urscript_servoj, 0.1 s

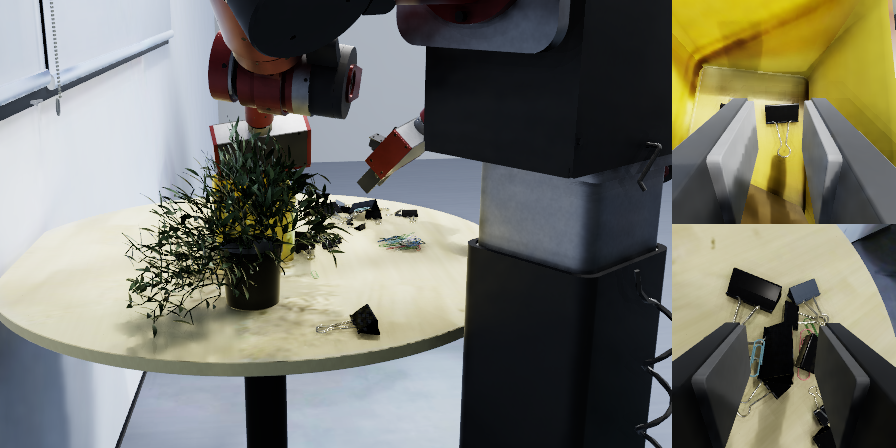R joints 135 -84 28 74 8 -64 -138, 561 -229 75, 69 13 -71, 30 -95 11, 33. L joints -133 -126 131 -31 2 50 -29, 586 -6 86, 46 -35 -82, -47 -88 12, 22. Camera -503 771 411, 73 -63 -28, -65 -76 0
servoj([2.3622, -1.4736, 0.4951, 1.2988, 0.1399, -1.1144, -2.4072]) # right
rq_move(146) # right
servoj([-2.3292, -2.1913, 2.2807, -0.5383, 0.0428, 0.8750, -0.5002]) # left
rq_move(183) # left

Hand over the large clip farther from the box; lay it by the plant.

servoj([2.3526, -1.4875, 0.4778, 1.2210, 0.1258, -1.0431, -2.3928]) # right
rq_move(147) # right
servoj([-2.2863, -2.1649, 2.2827, -0.8057, 0.0492, 1.0978, -0.4755]) # left
rq_move(189) # left
